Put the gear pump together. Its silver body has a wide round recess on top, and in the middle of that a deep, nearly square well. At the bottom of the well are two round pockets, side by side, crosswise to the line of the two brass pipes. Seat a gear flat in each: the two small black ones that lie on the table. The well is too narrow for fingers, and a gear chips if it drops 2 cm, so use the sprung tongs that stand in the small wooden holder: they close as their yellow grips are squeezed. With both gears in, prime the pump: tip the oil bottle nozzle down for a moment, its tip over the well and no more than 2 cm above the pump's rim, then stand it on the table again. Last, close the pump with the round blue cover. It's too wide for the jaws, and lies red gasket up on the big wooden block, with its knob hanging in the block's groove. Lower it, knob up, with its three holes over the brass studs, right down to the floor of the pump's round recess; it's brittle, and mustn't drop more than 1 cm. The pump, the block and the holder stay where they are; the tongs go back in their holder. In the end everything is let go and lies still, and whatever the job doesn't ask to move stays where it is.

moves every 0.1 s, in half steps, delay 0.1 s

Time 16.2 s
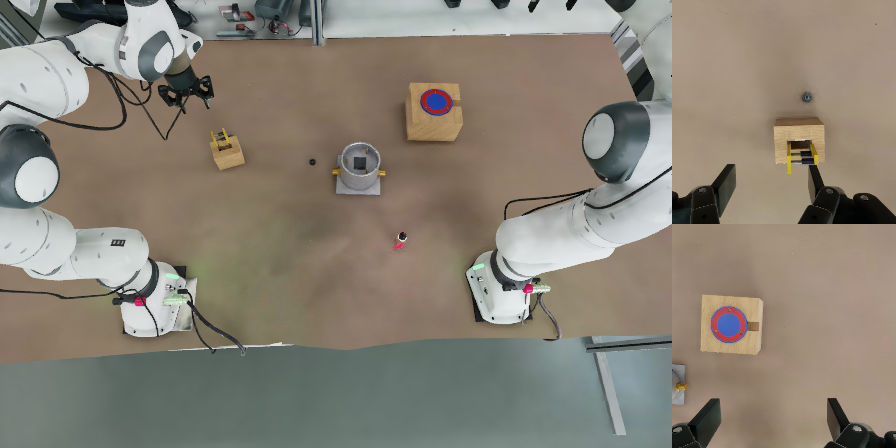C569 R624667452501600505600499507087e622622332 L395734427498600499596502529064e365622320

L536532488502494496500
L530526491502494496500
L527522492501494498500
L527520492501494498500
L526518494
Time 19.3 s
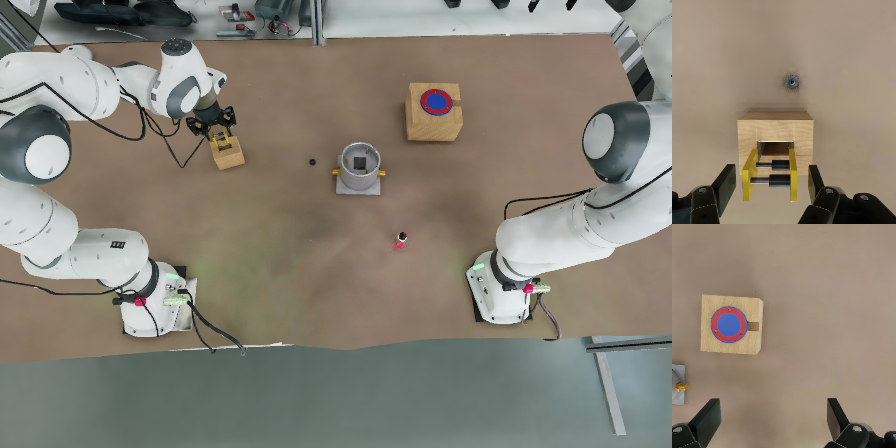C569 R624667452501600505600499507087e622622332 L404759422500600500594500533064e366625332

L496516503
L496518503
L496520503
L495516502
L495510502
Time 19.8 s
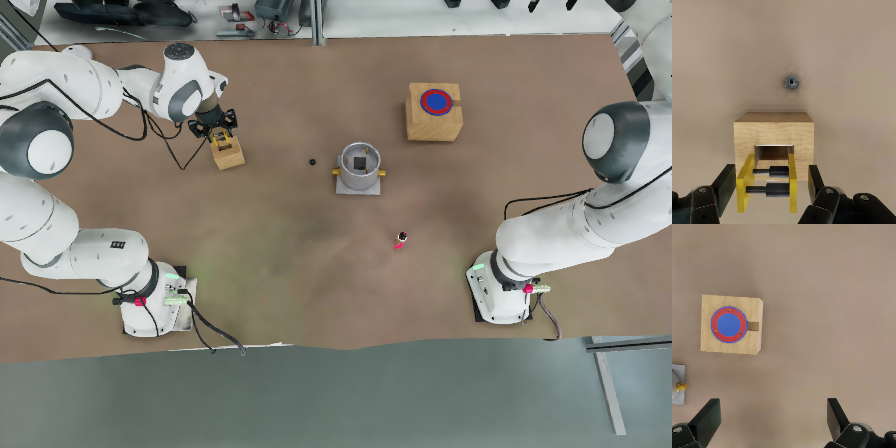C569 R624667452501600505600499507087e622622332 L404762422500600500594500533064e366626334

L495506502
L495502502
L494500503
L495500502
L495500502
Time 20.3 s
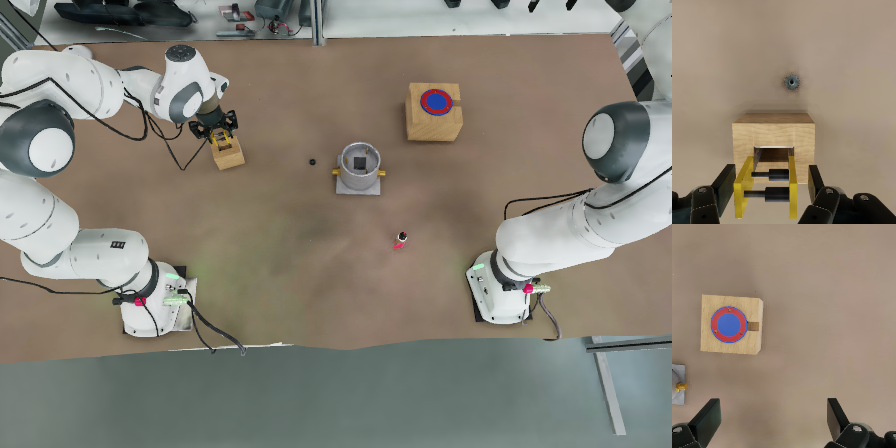C569 R624667452501600505600499507087e622622332 L404763422500600500594500533064e366626335

hold
hold
hold
hold
L501500498500498500477
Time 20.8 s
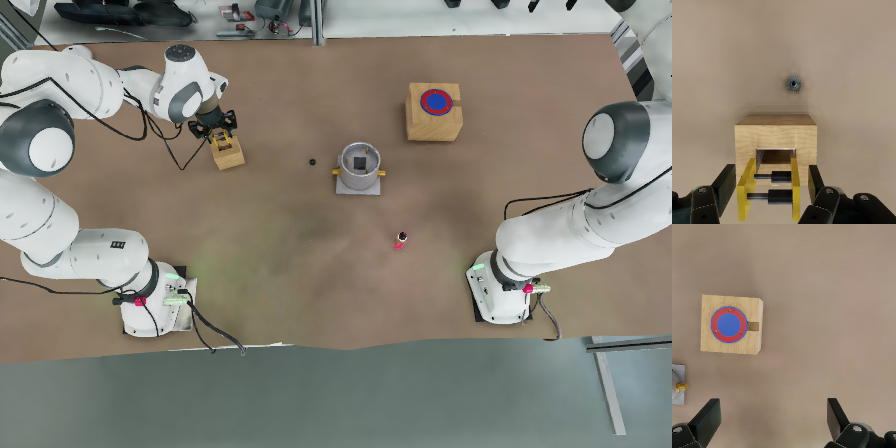C569 R624667452501600505600499507087e622622332 L404763423500600500594500533064e366626335

L501500498500498500477
L501500498500500500477
L500498500500500500492
hold
hold
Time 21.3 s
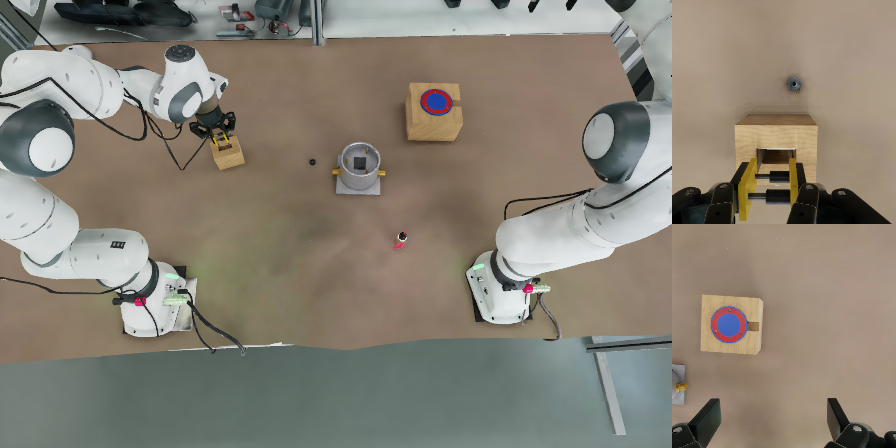C569 R624667452501600505600499507087e622622332 L404763423500600500594500533041e366626334

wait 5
L500482500
L500464500
L500446500
L501430498
L502420496
L506416494
L507416492
L508418490496502495500
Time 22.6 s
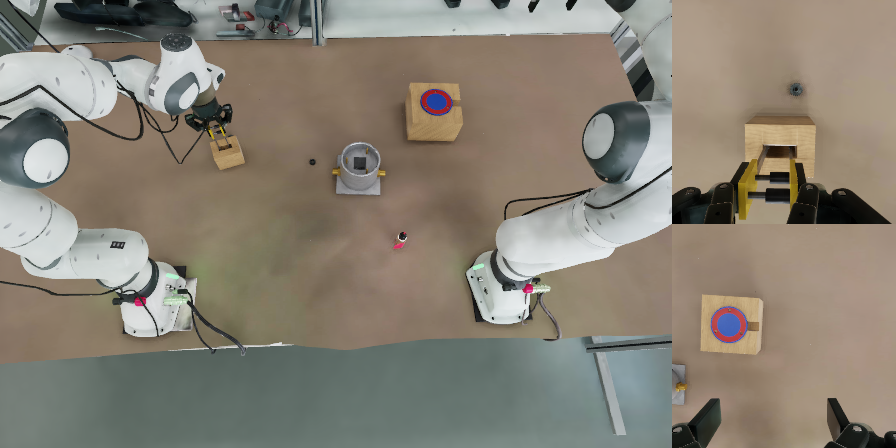C569 R624667452501600505600499507087e622622332 L403752424497600502594502535041e366624328

L508412490497508494500
L509404491495512493500
L509402509495526493500
L505404528496538495500
L505440553495548493500
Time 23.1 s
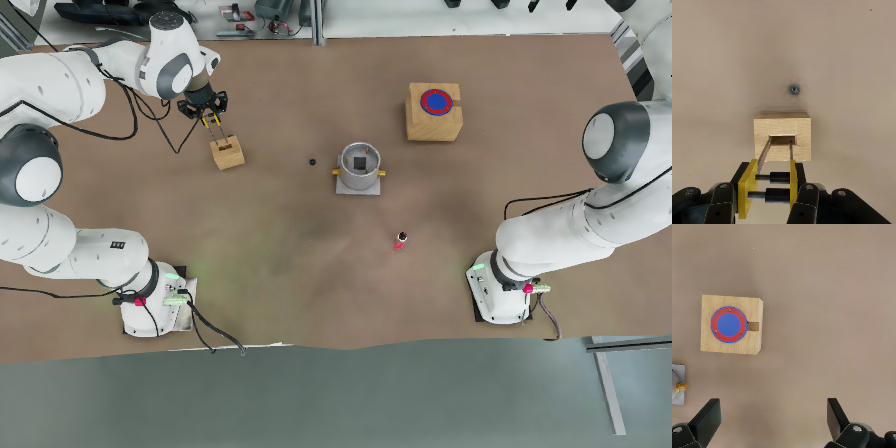C569 R624667452501600505600499507087e622622332 L402737425497600502597503526041e366623322

L504478571495552493500
L505502557492538493500
L504538559491538495500
L504560564492542498500
L502554554494536499500
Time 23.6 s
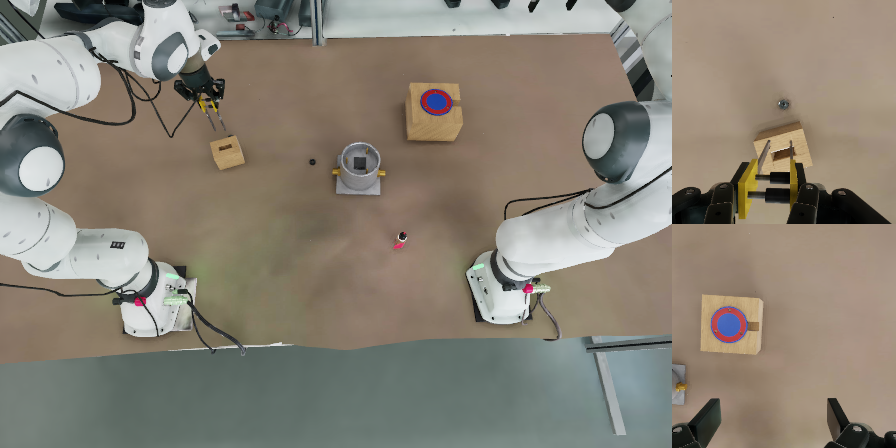C569 R624667452501600505600499507087e622622332 L402736434499600502600501501041e365624328

L502562554495536497500
L503562548497538496500
L501558544499536497500
L499552536499532497500
L500544530499526497500
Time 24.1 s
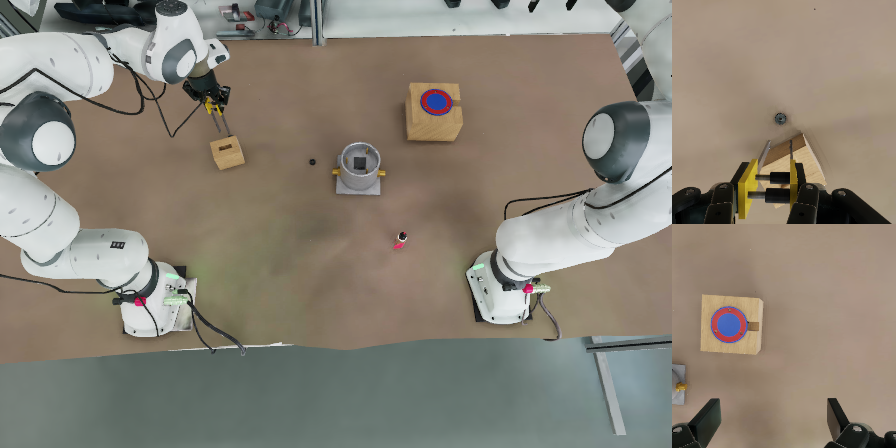C569 R624667452501600505600499507087e622622332 L402748440499600501598501481041e365627338

L498536524499522497500
L499528522499520497500
L498520520499516497500
L497518519499512497500
L498518517499508497500
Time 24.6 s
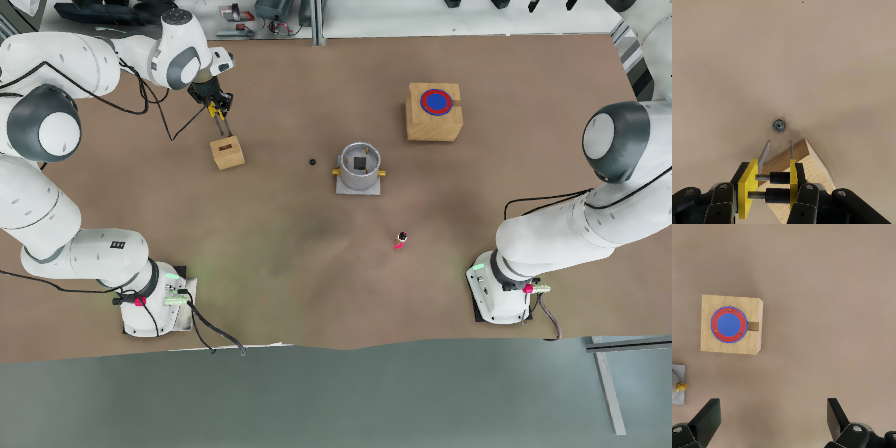C569 R624667452501600505600499507087e622622332 L402754441499600500596501473041e365629343

L498520517499508497500
L498522517499508497500
L496518516499506497500
L497512514499506497500
L497506514499506497500
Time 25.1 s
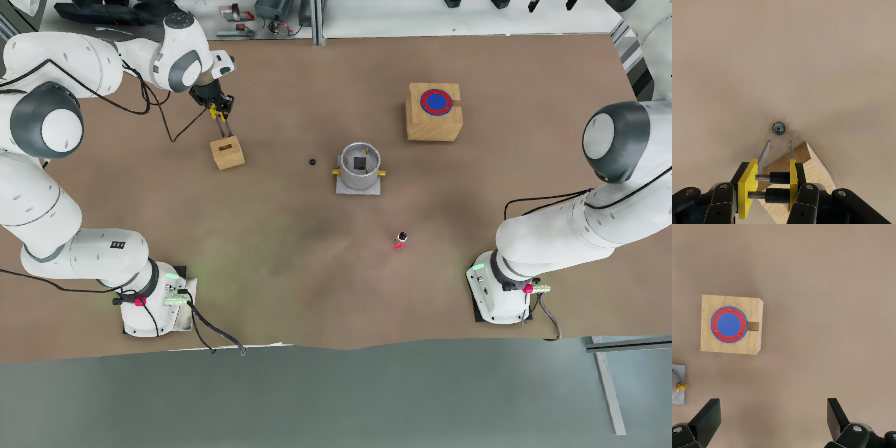C569 R624667452501600505600499507087e622622332 L402757441499600500596501472041e364630345

L497502514499506497500
L497500514501506498500
L497500514501506498500
L498502512
L500502509
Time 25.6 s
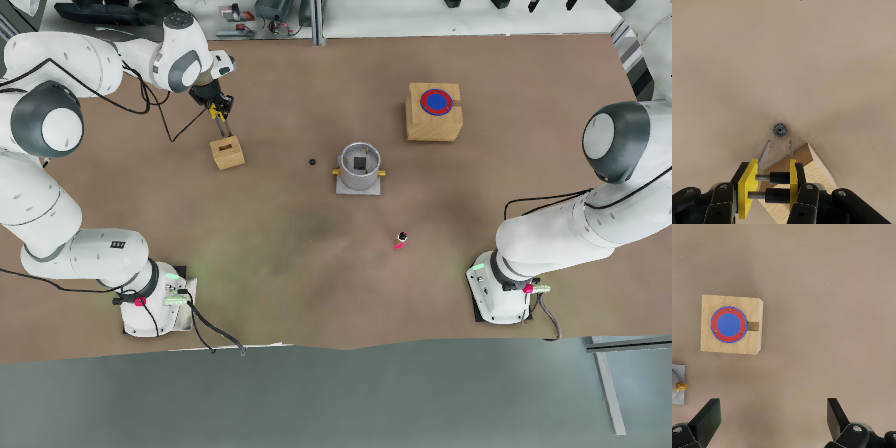C569 R624667452501600505600499507087e622622332 L402757442499600500596501470041e364630345

L503502506
L505502503
L507500499
L504498497
hold
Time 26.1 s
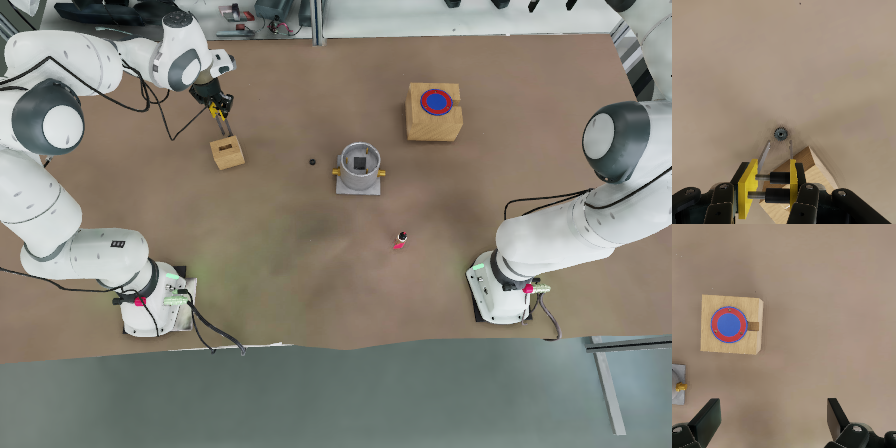C569 R624667452501600505600499507087e622622332 L402757443500600500595500469041e364631346

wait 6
L501504498504498500500
L501510498507498499500
L503516499512498500500
L500522496512498500500
L499518493509496500500
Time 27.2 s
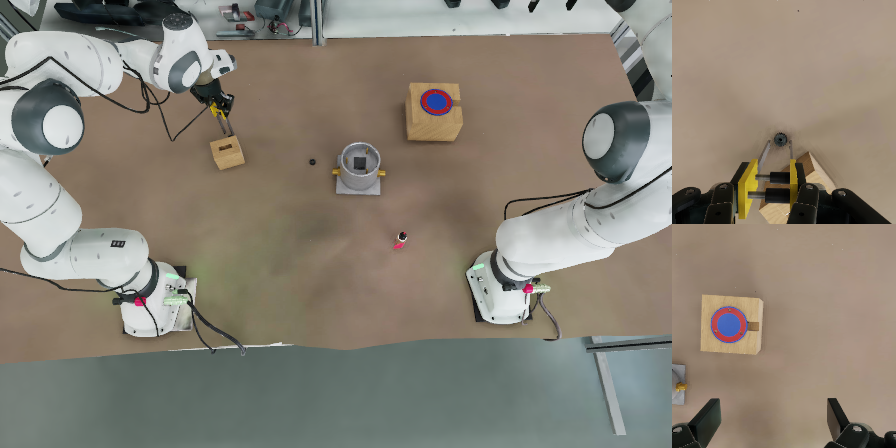C569 R624667452501600505600499507087e622622332 L403758445501600505595501468041e364631346

L499512490506496501500
L498506492504494502500
L498502492
L498500492
L498500492
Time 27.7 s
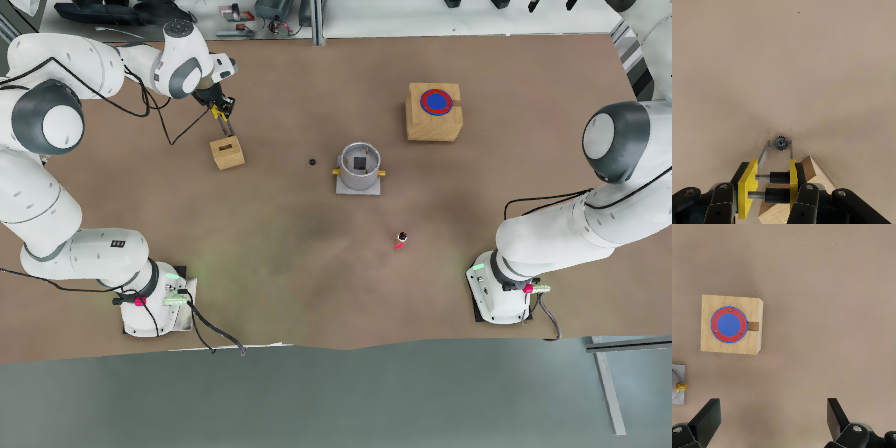C569 R624667452501600505600499507087e622622332 L403760444501600506595501469041e364631346

L498500492
L499500493
L498496495
L497494496
L496494498
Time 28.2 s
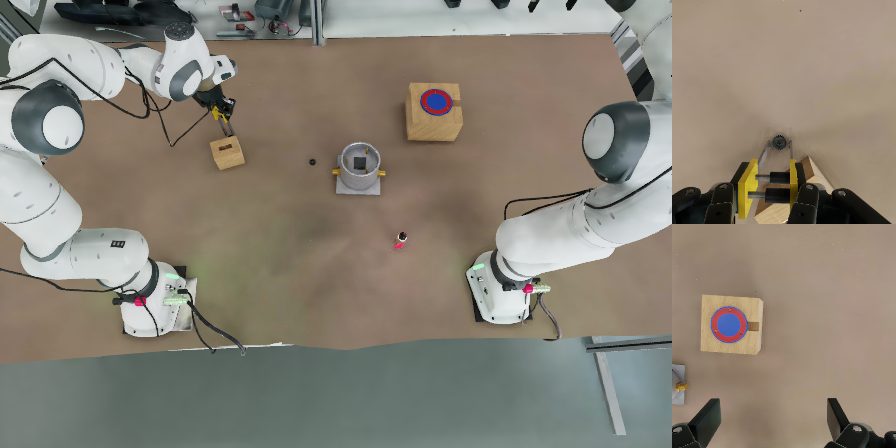C569 R624667452501600505600499507087e622622332 L403760443500600507596502471041e364631346

L496496500
hold
hold
hold
hold
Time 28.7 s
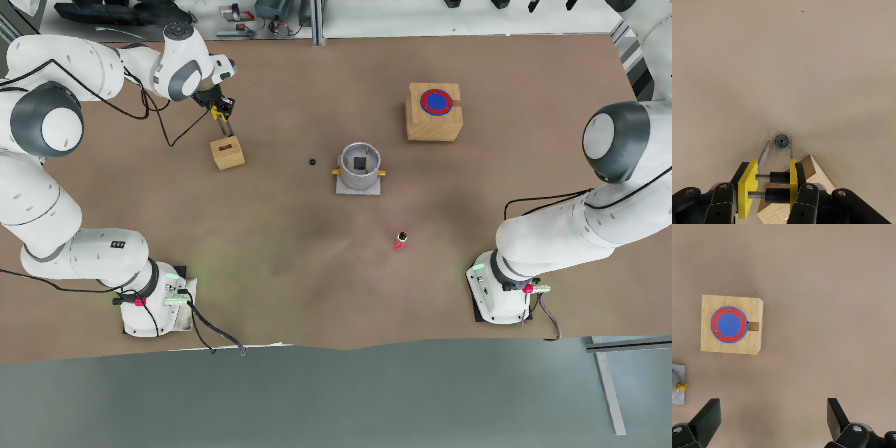C569 R624667452501600505600499507087e622622332 L402760443500600507596502471041e364630345

hold
L502508501
L502514501498502499500
L502518501
L503522504
L503520506
L505518507
L505516507
L506514510
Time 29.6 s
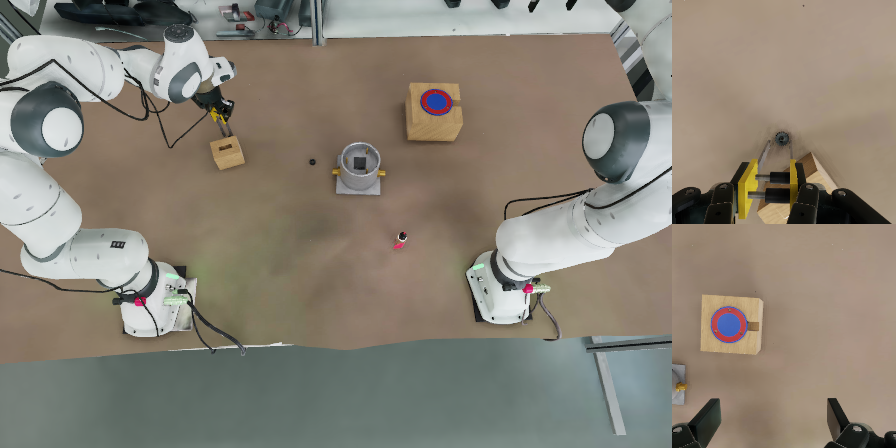C569 R624667452501600505600499507087e622622332 L402761442500600507596502471041e364630345

L504514509
L504510509
L504504509
L502498508
L502494508
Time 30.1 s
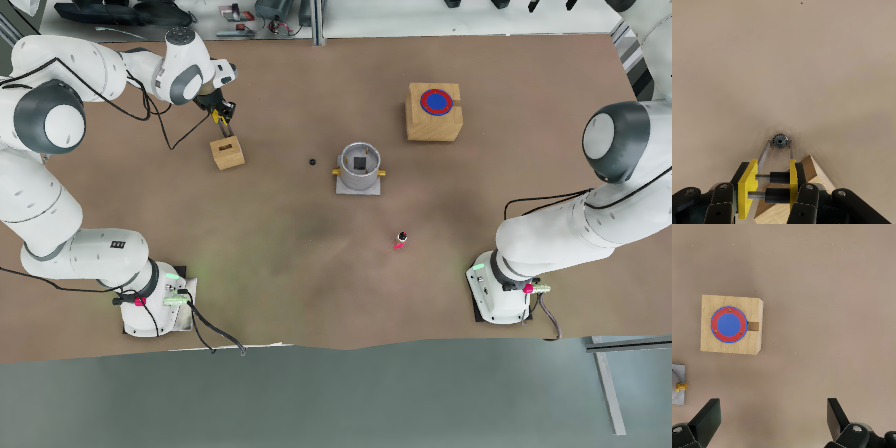C569 R624667452501600505600499507087e622622332 L402763443500600507595502470041e364631347

L501496503
hold
L497500496
L498500495
L498500495
L498500495
hold
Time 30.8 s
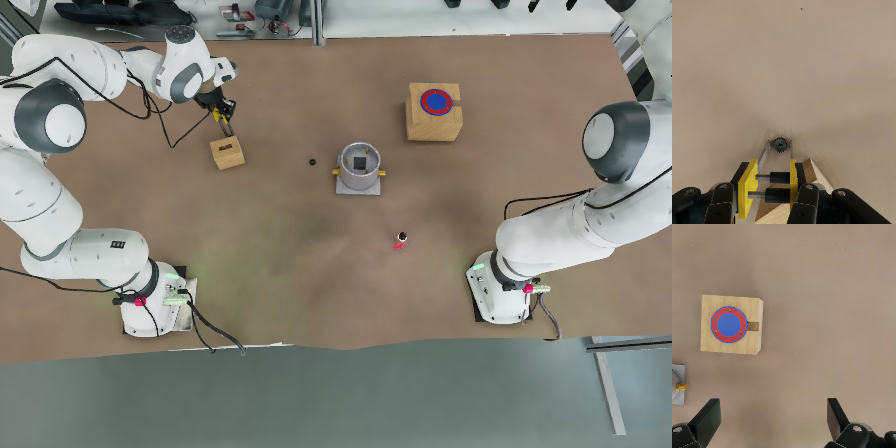C569 R624667452501600505600499507087e622622332 L403763444500600507595502470041e364631347

hold
hold
hold
L500498500500500500460
L500498500500500500460
L500498500500500500460
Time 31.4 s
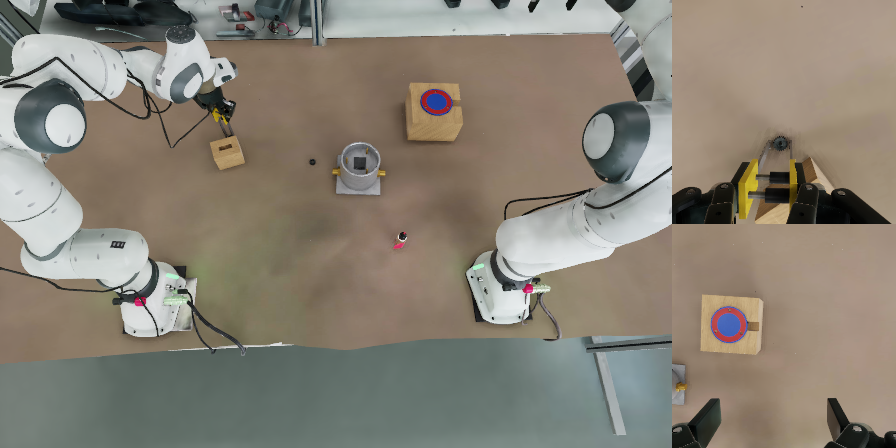C569 R624667452501600505600499507087e622622332 L402763443500600506595502470032e364631347

L500498500500500500468
L500498500500500500468
L500498500500500500468
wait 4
L500478500
L500458500
L501440498
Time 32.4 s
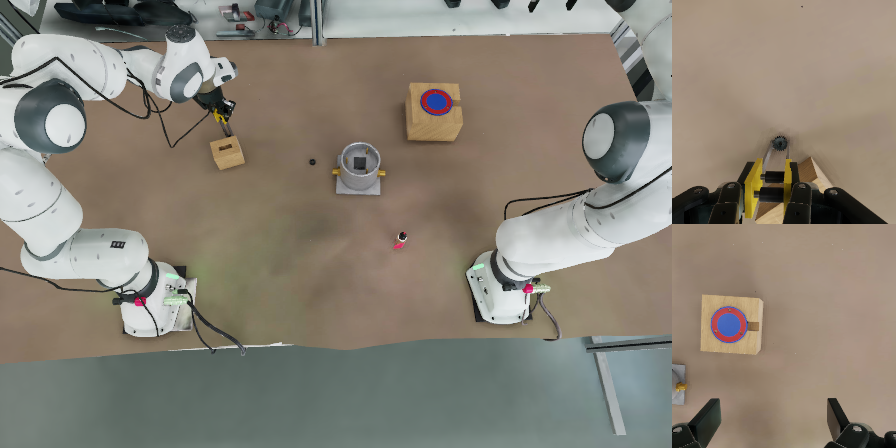C569 R624667452501600505600499507087e622622332 L402762444500600506595502470032e364631346

L502426496
L504442493
L504462489
L505482487
L505496487498498495490
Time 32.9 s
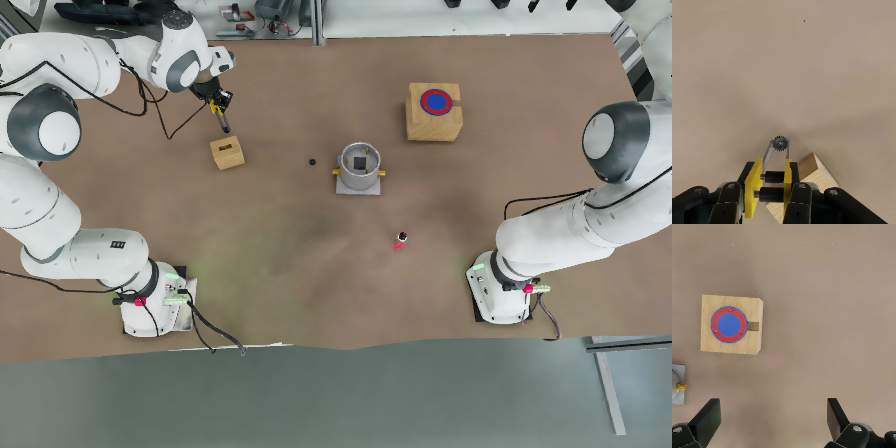C569 R624667452501600505600499507087e622622332 L402752445498600508595505469032e364629343

L507500488497498494490
L507500488497498494490
L504500489
L499500493
L497498494
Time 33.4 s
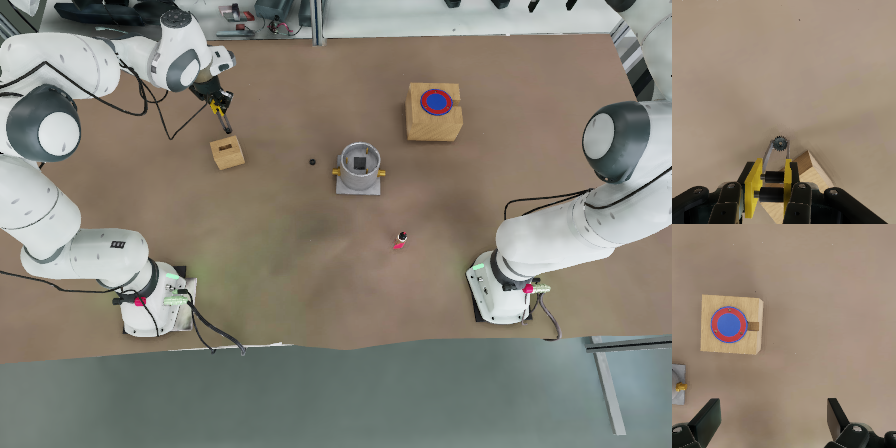C569 R624667452501600505600499507087e622622332 L403753444500600506595502470032e364629342

L496498495
L496496498
L498496499
hold
hold
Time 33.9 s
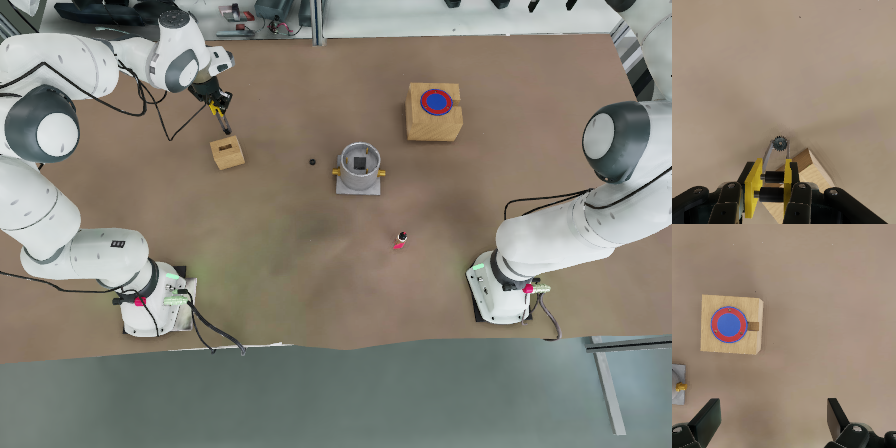C569 R624667452501600505600499507087e622622332 L402752443500600506595502470032e364629342

hold
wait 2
L506476501
L512450500500496500490
L525408496502494501490
L534374492501492503490
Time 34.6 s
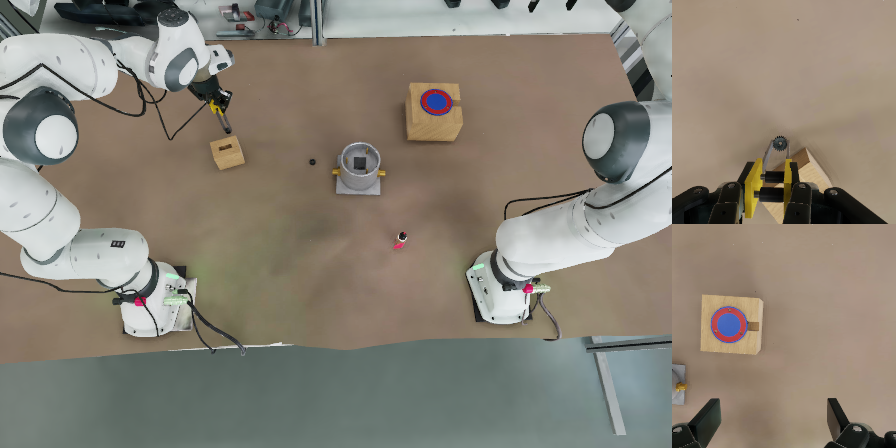C569 R624667452501600505600499507087e622622332 L404748443501600506596501471032e365627338

L559360485501490503490
L576360478499488502490
L601382474499486502490
L617402471499484502490
L616434473497484501490
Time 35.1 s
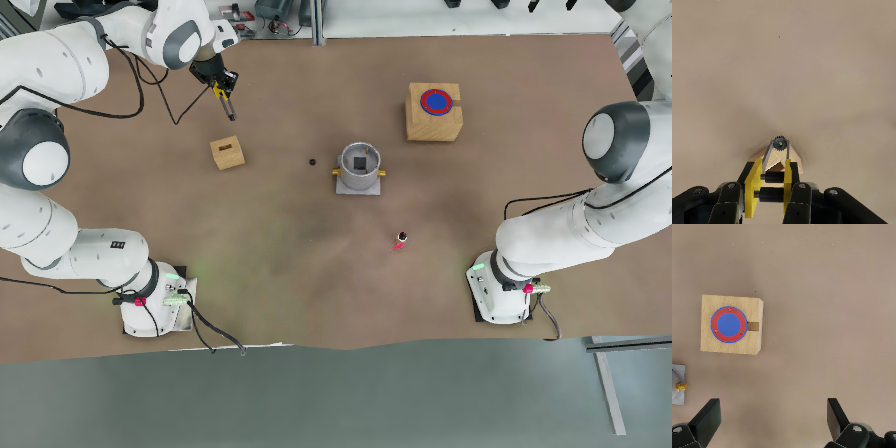C569 R624667452501600505600499507087e622622332 L418724438500600507597502474032e367624329

L608456478497486501490
L596470484497486501490
L565482497497488501490
L568490501497488501490
L574496502497488501490
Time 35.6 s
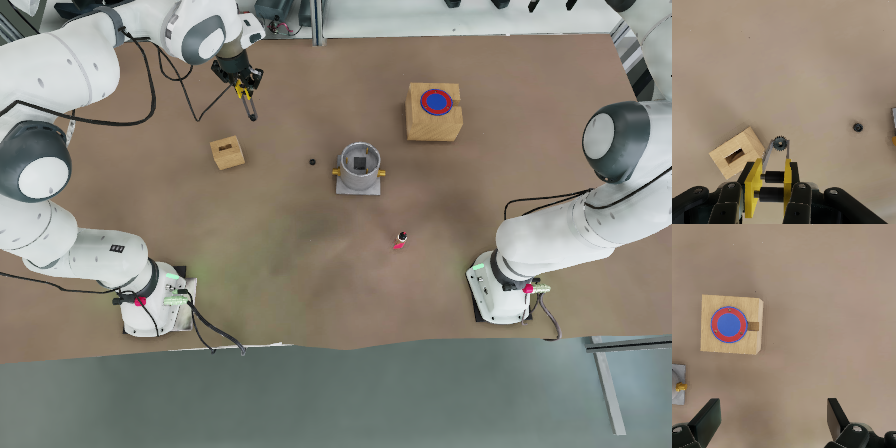C569 R624667452501600505600499507087e622622332 L434716431500600507597501478032e370624327

L590498499496488503490
L575500505498490504490
L578502507500490504490
L578504509502488505490
L586506506501488507490
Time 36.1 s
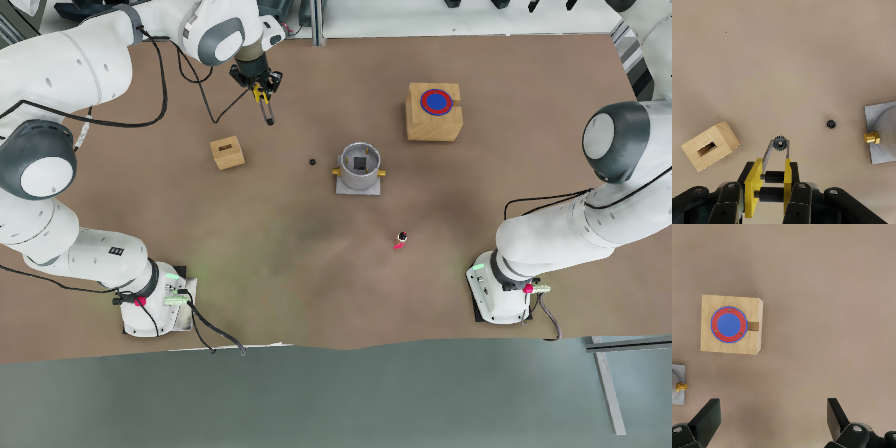C569 R624667452501600505600499507087e622622332 L448715426502600506598499481032e372625330

L569506511501488507490
L574510511501490507490
L578512511502488505490
L589514508502488505490
L571514512502488505490
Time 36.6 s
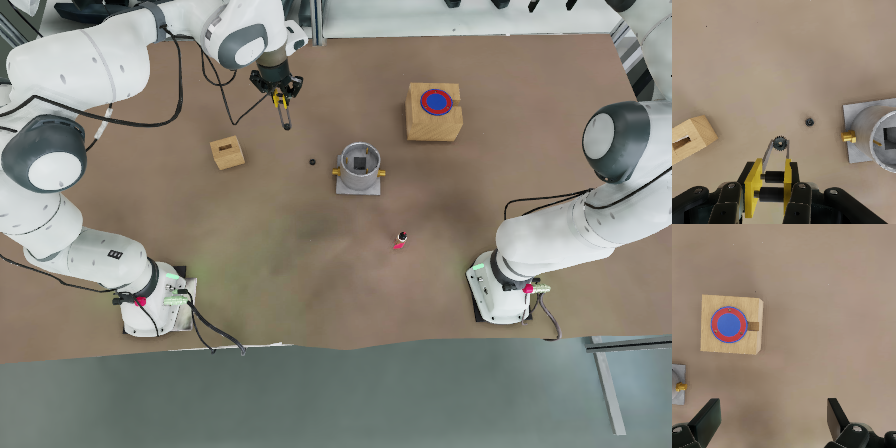C569 R624667452501600505600499507087e622622332 L462715421502600505599499484032e376628335

L576516512502488505490
L578518511503488506490
L589520508503488506490
L574520511503488506490
L578522511502488505490
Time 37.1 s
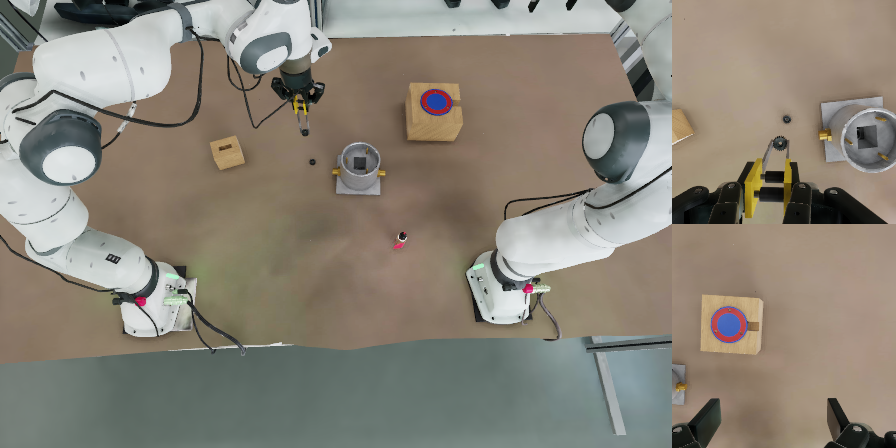C569 R624667452501600505600499507087e622622332 L476716417501600505599499486032e381631341

L580526512503488506490
L590528511503486506490
L575526514503488506490
L578530511503488506490
L582532513503486506490
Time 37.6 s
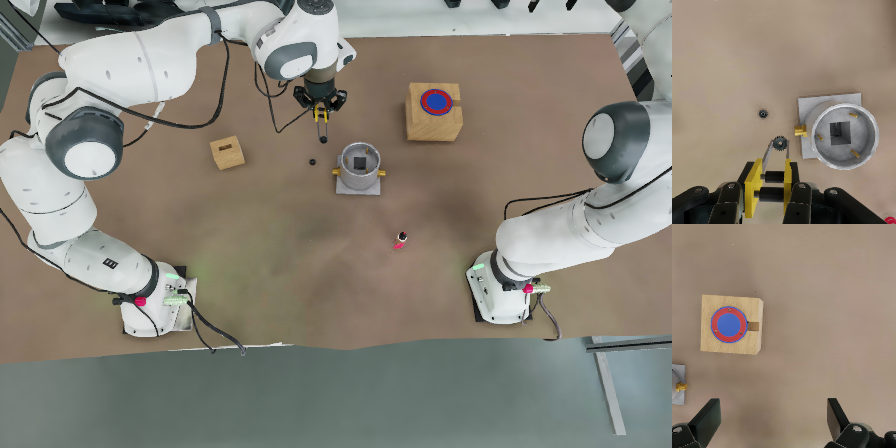C569 R624667452501600505600499507087e622622332 L489719412501600504599499489032e388637346

L589534513504486505490
L573530517506486506490
L575536517506486506490
L578540516505486507490
L586544513507484508490
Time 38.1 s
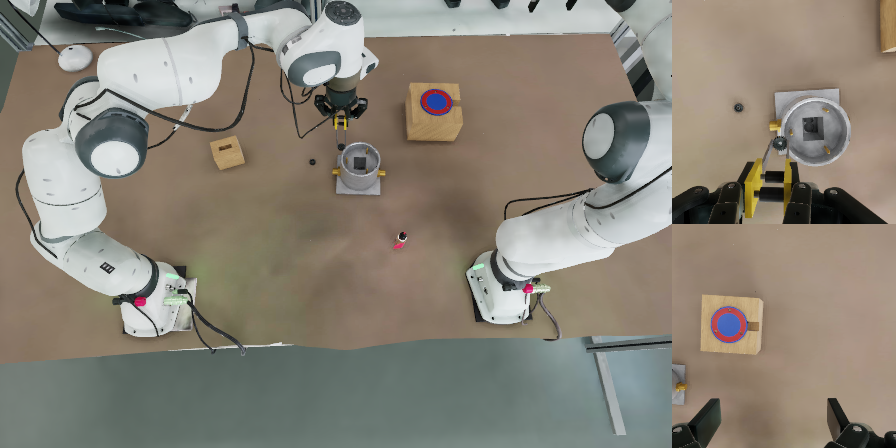C569 R624667452501600505600499507087e622622332 L503721408501600503600499491032e397644349

L570540518507486508490
L565556520508486507490
L553564525508486507490
L539562528508486507490
L527564529508488507490
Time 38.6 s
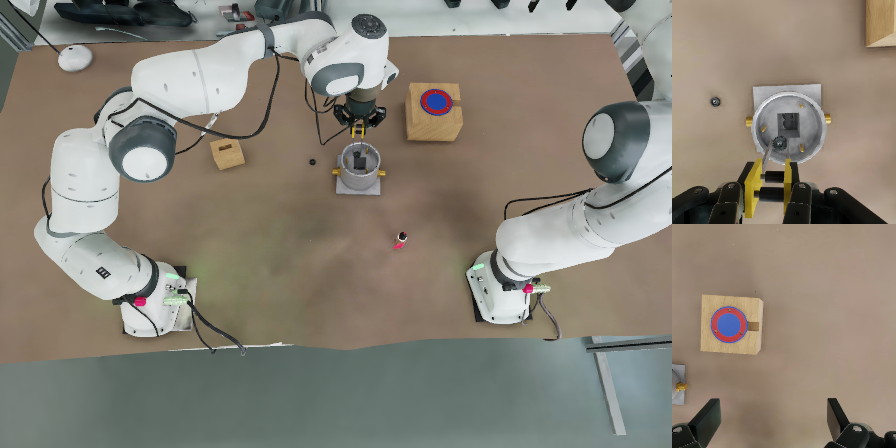C569 R624667452501600505600499507087e622622332 L514727405501600502600499494032e405651352

L519560531508488507490
L512556532511490506490
L511548534511490506490
L509544533511490504490
L508542532511490504490
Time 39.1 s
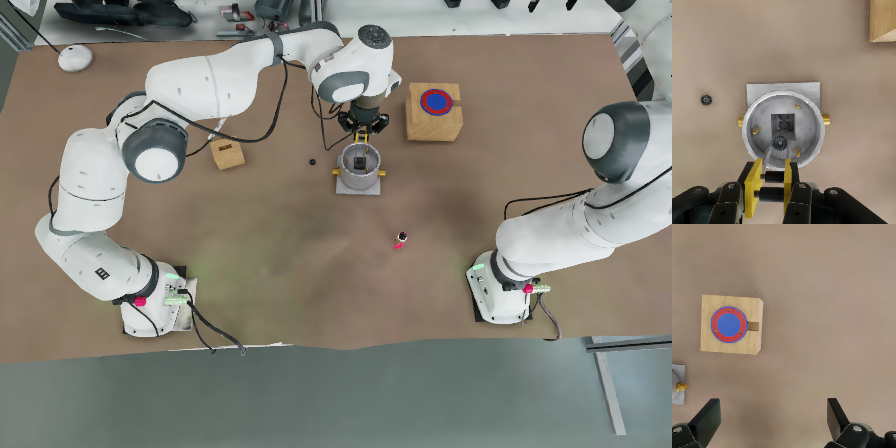C569 R624667452501600505600499507087e622622332 L515733405500600501600500494032e408655353

L508544532511490504490
L507544529511490504490
L505546528512490507490
L503546527512492507490
L502542526512492507490
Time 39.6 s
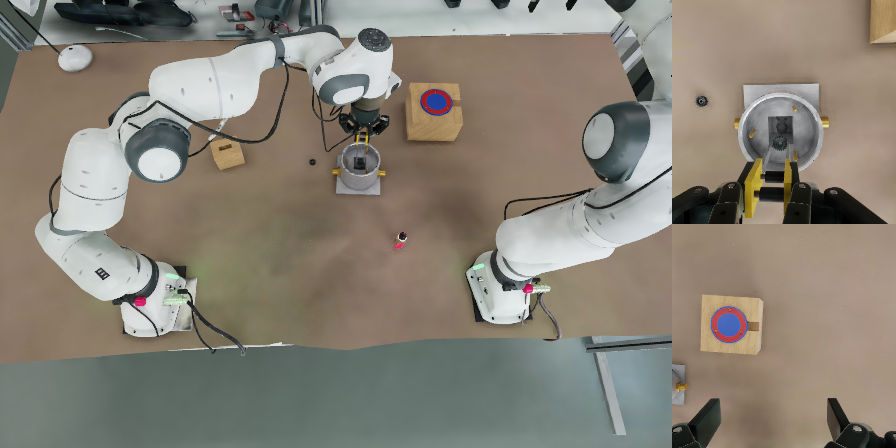C569 R624667452501600505600499507087e622622332 L516736406500600501600500495032e408656353

L503536527511492504490
L502532526511492504490
L501530528511492506490
L499528527511492506490
L499528527511492506490
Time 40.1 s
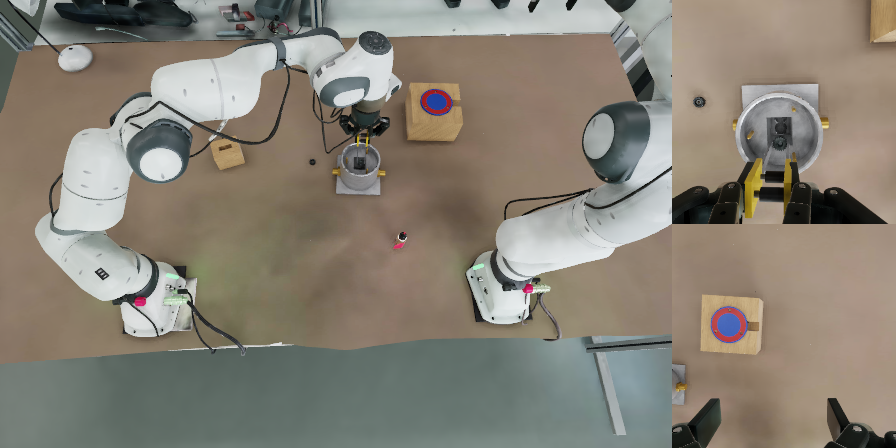C569 R624667452501600505600499507087e622622332 L516737406500600502600500495032e409657354

L502526522509492505490
L506518515507494504490
L507508508
L508498507
L504494505
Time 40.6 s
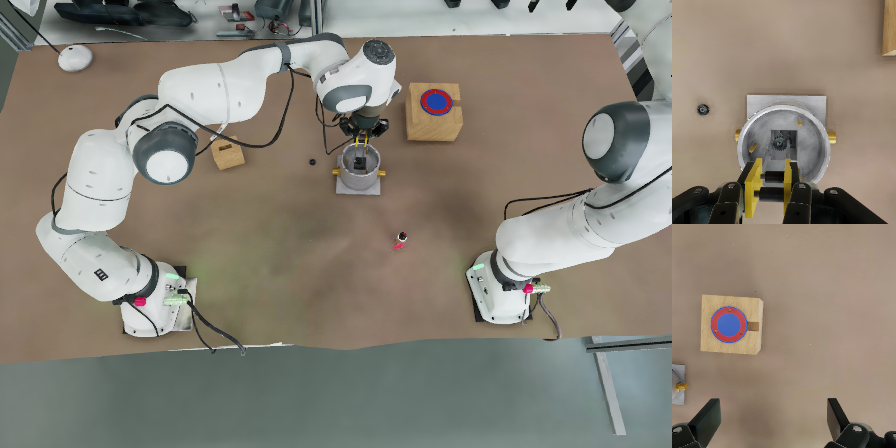C569 R624667452501600505600499507087e622622332 L516742408497600506600503499032e410659354

L501494503
L496496500
L494500499
L495502497
L495502497
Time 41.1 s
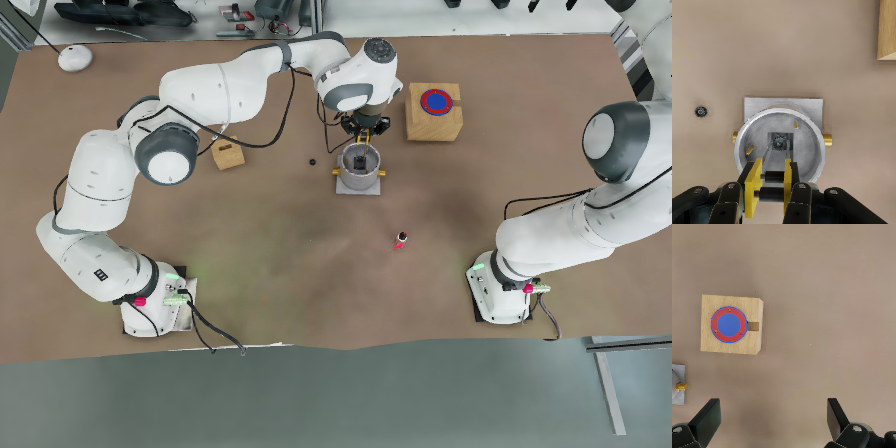C569 R624667452501600505600499507087e622622332 L517741409498600506600502499032e411659354

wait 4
L504500493
L507500488499504497490
L507502488
L507502488
L505502491
